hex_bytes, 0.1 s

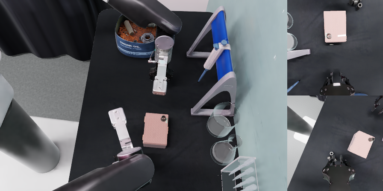R -54 805 223, -13 91 40, 95 0 32, 24. L 65 829 515, -1 100 -7, -99 0 10, 30. Camera 888, 0 88 48, 100 0 0

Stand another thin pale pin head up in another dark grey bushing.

7DC7B880986D75F6E6A94800800800800800800924
